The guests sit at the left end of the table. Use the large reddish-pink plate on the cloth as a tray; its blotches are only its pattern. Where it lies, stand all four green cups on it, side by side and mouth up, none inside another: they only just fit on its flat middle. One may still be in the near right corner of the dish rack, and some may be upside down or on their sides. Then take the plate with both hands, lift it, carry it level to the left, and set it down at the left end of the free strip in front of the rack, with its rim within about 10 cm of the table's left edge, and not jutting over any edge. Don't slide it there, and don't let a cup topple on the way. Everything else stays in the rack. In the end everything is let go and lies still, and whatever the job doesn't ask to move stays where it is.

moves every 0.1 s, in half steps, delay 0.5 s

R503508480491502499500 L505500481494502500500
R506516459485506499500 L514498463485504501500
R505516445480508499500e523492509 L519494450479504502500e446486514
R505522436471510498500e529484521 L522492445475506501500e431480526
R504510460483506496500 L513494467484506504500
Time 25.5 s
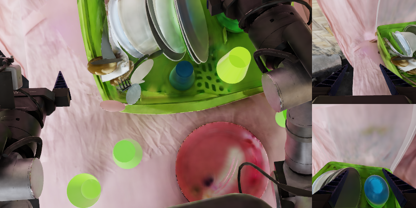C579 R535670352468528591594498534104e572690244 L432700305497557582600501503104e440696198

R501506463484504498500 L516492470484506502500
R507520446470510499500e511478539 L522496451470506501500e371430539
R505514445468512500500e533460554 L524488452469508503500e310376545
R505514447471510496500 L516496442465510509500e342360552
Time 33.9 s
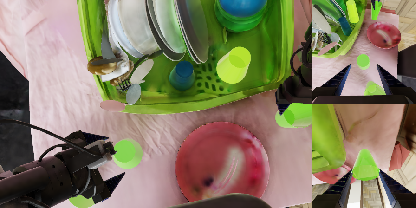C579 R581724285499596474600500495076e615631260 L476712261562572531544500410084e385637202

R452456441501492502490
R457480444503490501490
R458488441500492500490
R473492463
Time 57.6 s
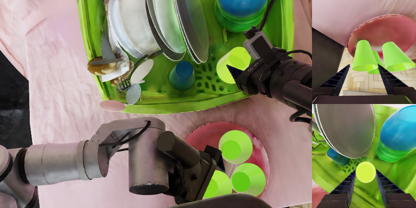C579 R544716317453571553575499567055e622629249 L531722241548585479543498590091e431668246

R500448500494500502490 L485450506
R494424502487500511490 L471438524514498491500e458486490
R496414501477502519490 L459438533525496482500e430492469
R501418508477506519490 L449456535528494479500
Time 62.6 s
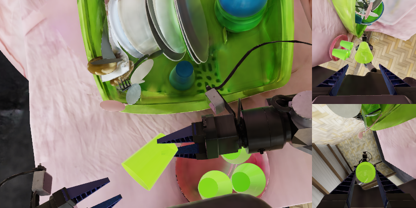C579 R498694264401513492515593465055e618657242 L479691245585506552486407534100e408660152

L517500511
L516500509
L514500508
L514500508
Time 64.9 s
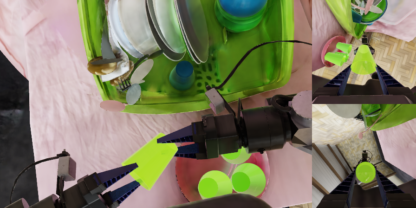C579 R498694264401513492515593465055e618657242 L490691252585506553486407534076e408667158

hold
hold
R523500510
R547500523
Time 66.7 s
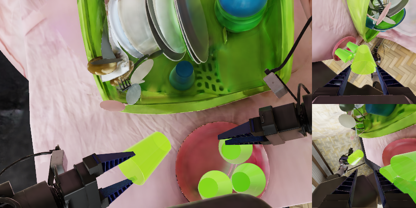C579 R531695267411543488545589488046e626625238 L488693255584532544500420560076e390650177

R545504494510494481500 L509502514488508513490
R544504492508494482500 L511502513488508513490
R561504492517492476500 L515510511475508518490
R545504495513496482500e489466476 L515500516488508513490
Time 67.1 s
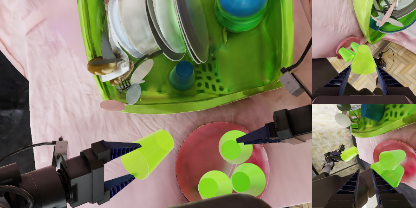C579 R541695266418557489557582500037e623608239 L490694258582546535509431571076e385641193

R545506494511496483500e499482470 L513502512490508514490
R559510497516492479500 L515508511482508520490
R550508496513494482500 L516502513489508515490
R531532497511494485500 L513504512490508514490
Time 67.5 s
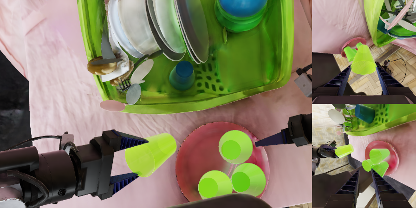C579 R552696265429570491569572511037e615592241 L492696260577559522519445581076e386639206

R526558496513492482500e519522499 L514510510486508518490
R521560494511494483500e520526503 L520504512487508518490
R508558499507498491500 L520504512490508519490
R500566496 L520506512491508523490
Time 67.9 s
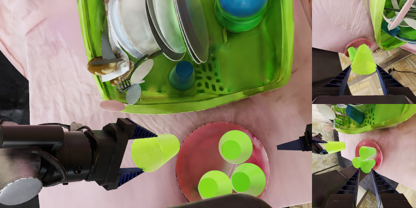C579 R563697264440580496577560521037e612585237 L495697262571570510530457585076e390642219

R499570498 L520508512493510522490
R503542501 L512504508496506512490e533502535
R501542502 L516506509496504517490
R501562504 L526510512494508528490
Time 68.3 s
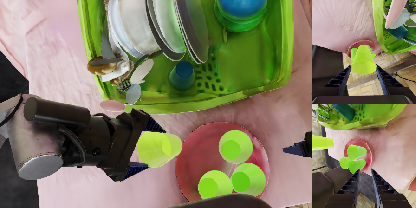C579 R569708264450587500583547530037e614588237 L498699264561579499539470587076e397642232

R501546502 L523504510497508520490
R501514504 L526510512499504524490
R501502504 L536518510496504534490
L556516502498506522490
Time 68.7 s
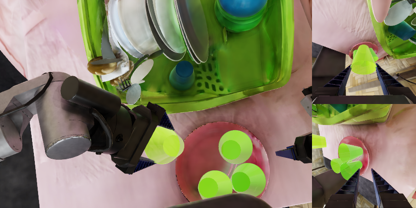C579 R568720263451587500583547530037e620599240 L502700265550586492547481586076e407642244

L552518497499502509490
L544518492
L536514495
L527514492
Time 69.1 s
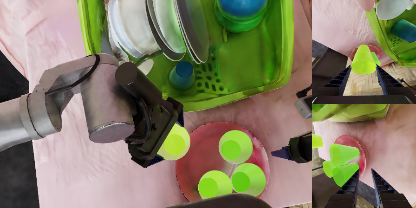C579 R568727263451587500583547530037e624608239 L508703267532594487553494584076e421639254

L518514491e520516501
L514512491e515516501
L512510491
L509508495
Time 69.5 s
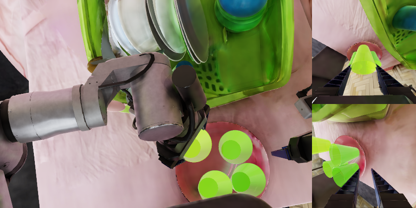C579 R569727264451587500583547530037e624608239 L518706266525596485555499583076e436639260

L506510493
L506510493
L508508493
L508508493
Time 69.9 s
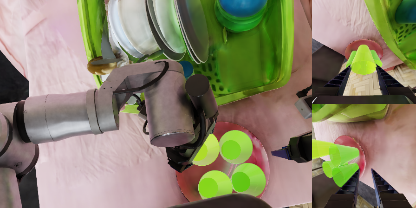C579 R569727264451587500583547530037e624608239 L522709264525596485555498583076e439642261

L505506496
hold
hold
hold
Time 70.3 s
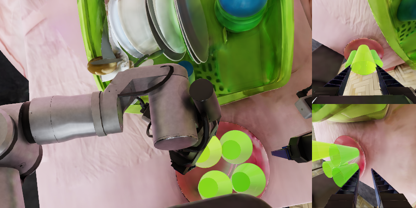C579 R569727264451587500583547530037e624608239 L524710263525596486555498584076e441643261

hold
L499516498
L499532496
L498534494
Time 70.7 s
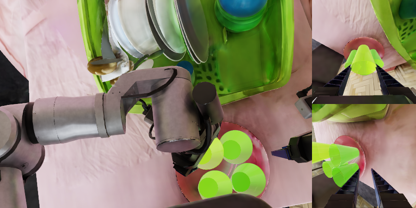C579 R569727264451587500583547530037e624608239 L525711262525596485555499583076e441643261

L499530498
L501526497
L501524497
L503518497
L502514499
L502508499500500500516
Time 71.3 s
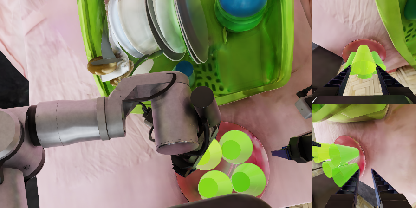C579 R569727264451587500583547530037e624608239 L524717262525596486555498584076e441646260

L500502500500500500517
L499500498500500500513
hold
hold
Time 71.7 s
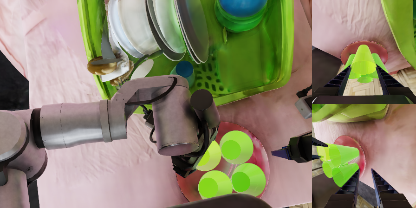C579 R569727264451587500583547530037e624608239 L525721261525596486555498584076e442648260

hold
hold
L497474503
L493446505
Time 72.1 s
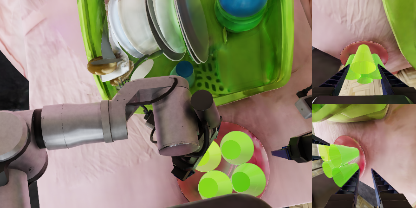C579 R569727264451587500583547530037e624608239 L525722261525596486555498584091e442648260

L484434498510512492460
L472438483518524487460
L461464466520528486460e429502478
L459488454521530483478e423520467
L456500446520530484491
L459500449520528484500
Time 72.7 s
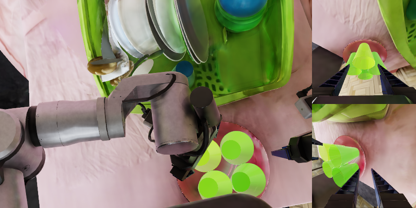C579 R569727264451587500583547530037e624608239 L523715261525596486556497583084e439646260

L460510451518528485500
L461520453518530485500
L475538469518526485500
L489548483513522489500
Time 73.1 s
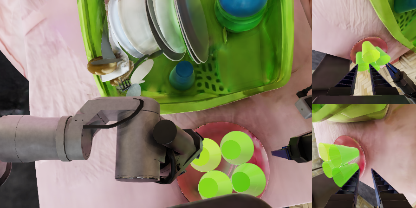C579 R569727264451587500583547530037e624608239 L515709255534594495570479568037e425645255

L496546489510516492500
L497536499509510495500e489530472
L497530497503508497500e493526477
L500524500503504497500
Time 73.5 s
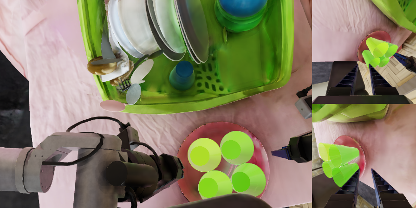C579 R569727264451587500583547530037e624608239 L507714246546589502579458545036e410649244

L501518502503504497500
L501516497
L498514501502502499500
L500512500504504499500
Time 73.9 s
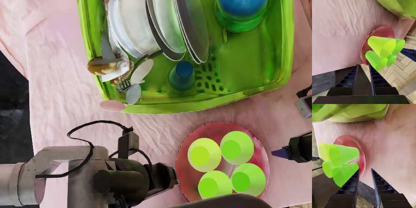C579 R569727264451587500583547530037e624608239 L507721245550587502581453534036e406654238

L500512500
L498514501502502499500
L500510500
L500504500
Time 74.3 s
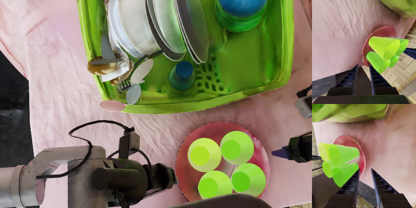C579 R569727264451587500583547530037e624608239 L507725245552586502581450531036e406656236

hold
hold
hold
R489518498 L511518500
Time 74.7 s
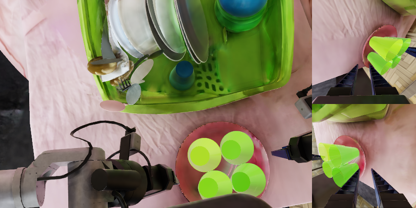C579 R569727264451587500583547530037e624609239 L507727245552585503581449529036e405657235

R480532499 L518532502
R477530500 L516534498
R484524502502500499500 L513528501
R491512499 L508516499
R489510500 L506512500
R489512500 L509514501
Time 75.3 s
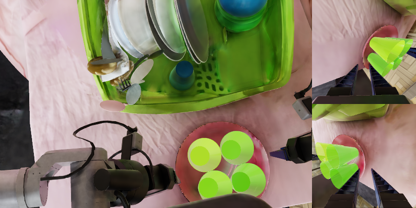C579 R567730263451587500583547529037e625612238 L508730245552585503581449529036e407659235

R491512499 L508514499
R494510502 L506512500
R494510500 L506510500
R494510500 L506510500
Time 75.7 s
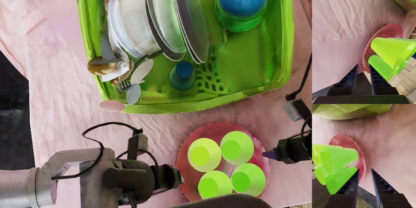C579 R565734263452588501584546530037e627621236 L511734245552585503581449529036e409663235

R494510500 L506510500
R494508502 L504508500
R496502501500498500463 L502504499500502500464
R500500500500498500463 L500502500500502500464
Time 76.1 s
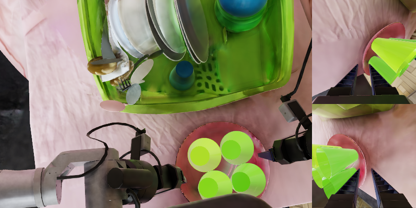C579 R563737263451587501584546530037e628625235 L512737246552585503581449529036e411665236

R501500502500500500479 L500500500500500500479
hold
hold
hold
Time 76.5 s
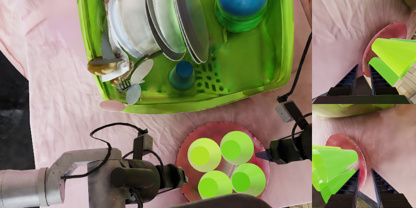C579 R562739263451587500584546530029e628627235 L513739246552585503581449529029e412666236

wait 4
R500492500 L502490499
R500484500 L502482499
R500474500 L501474502
R500470500 L501468502
R494466500 L496464501
R489464500 L491462499
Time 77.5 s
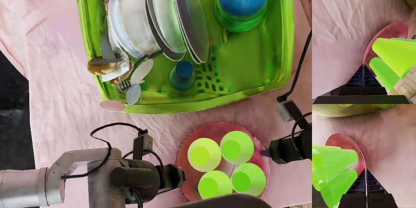C579 R562738263452587500584546529005e627626235 L513738245552585502581450529004e412665236

R473474496 L473472497
R457486493 L457484495
R444494494 L447492495
R439498491 L441496492
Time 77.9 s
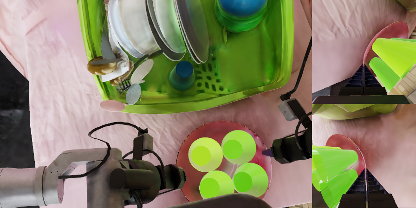C579 R562733263452587500584546529005e627622236 L513734245552585502581450528004e411663237

R434498491 L437498492e453476450
R434498489 L437498492e454474447
R432498490 L435498493
R432498490 L435498493
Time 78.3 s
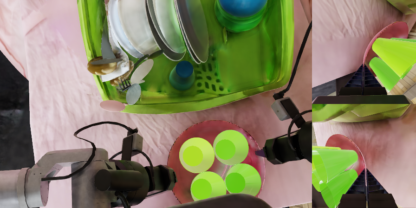C579 R555729263452588501584546529005e626621237 L506729245552585503582450528004e405658234

R433498492 L435498493
R432498490e468586517 L434498491
R432498490e461584517 L433500493
R433498492 L434500495
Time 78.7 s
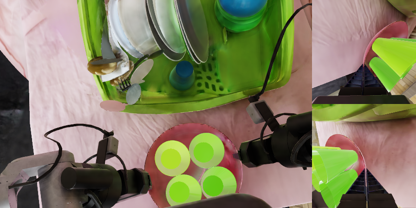C579 R542729261452588500584546529005e626634239 L492729243552585502582450528004e395651224

R433498492 L433500493
R432498490 L433500493
R432500490 L433500493
R430500490 L433500493e492472458
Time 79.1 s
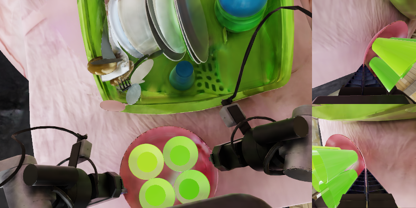C579 R527729259452588500584546529005e620651243 L478729241552585502582449528004e388641215

R431498492 L434500495e494474462
R433498492 L434498495
R433498492 L434498495
R433500492 L434500495
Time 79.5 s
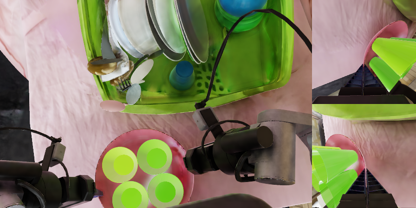C579 R513729257452588500584546529005e609665248 L464729239552585502582449527004e385632206

R439502491 L438502496
R448504492e445526502 L449504496
R468504495e464518496 L470502499
R484516498 L485514501
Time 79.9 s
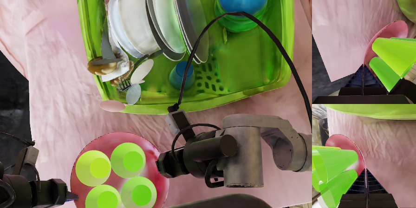C579 R497729255452588500584546529005e594675254 L448729237552585502582449527004e384625198

R489524500 L490522502
R492524497 L494520500
R497520497 L498518501
R501518497 L503516501
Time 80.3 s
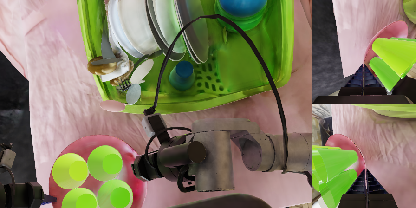C579 R487729254452588500584546530005e583680256 L438730236552585502582449528004e384622196

R501516497 L503514501
R501514497 L503510501
R501508497 L503506501
R501508497 L503506501
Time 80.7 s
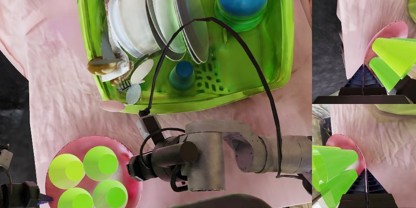C579 R485733254451587501584546530005e581682254 L436733236552585502582450528004e384624196

R502512499 L503510501
R501514497 L503512501
R501508497 L503506501
hold
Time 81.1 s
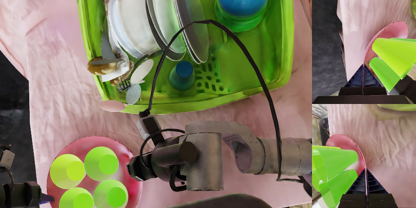C579 R485736254452587500584546530005e582682253 L436736236552585502582450528004e384627197

hold
hold
R500500500500500500526 L503498501500500500527
R500500500500500500526 L503498501500500500527
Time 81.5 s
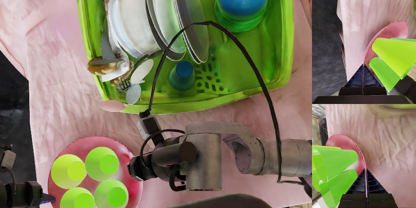C579 R485738254452587501584546530005e582682253 L436738236552585502582450528004e384628197

R500500500500500500517 L500500500500500500518
hold
hold
hold
hold
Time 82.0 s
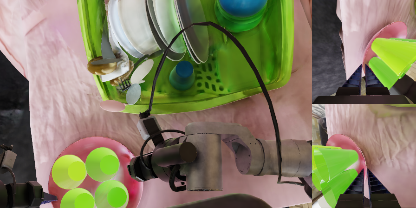C579 R485738254452587500584546530020e582683253 L436738236552585502581449528019e384628197

R507486502 L491486499
R515474501 L482474498
R520458503 L476460499
R524448501 L473452497
R525434503501500502516 L471440498500500500515
R527426503501500502516 L470430499500500500515
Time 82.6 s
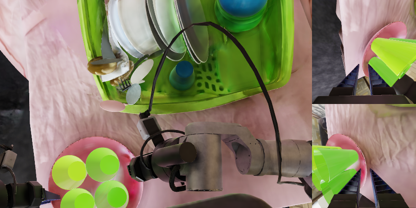C579 R485738254452588500584546530029e582682253 L436738236552585502581449528030e384627197

R521430505503500501525 L472434500501502502525
R517438504503500501518 L478444500501502502518
R508464503503500501509 L491468499500500500509
R501488504 L496490500
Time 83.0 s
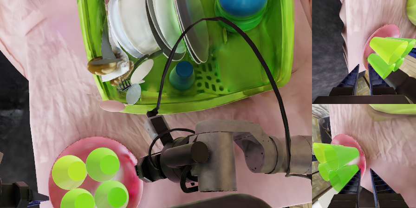C579 R490729253452588499584546529033e586680255 L431729236552585502581449529033e384620194

hold
hold
hold
hold
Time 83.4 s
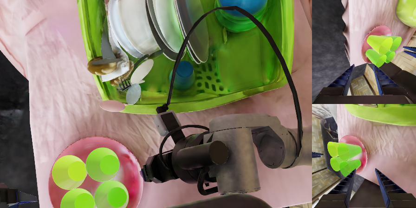C579 R495716254452588500584546530061e588675259 L426717236552585502582450529061e386610191

hold
hold
hold
hold
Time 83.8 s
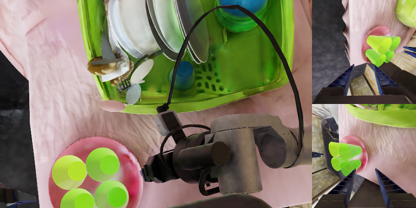C579 R495716254452587500584546530061e588675259 L426716236552585502581450529061e386609191

hold
hold
hold
hold
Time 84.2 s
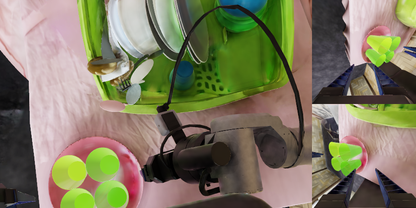C579 R495716254452587500584546530061e588675259 L426716235552585502581450529061e386609191

hold
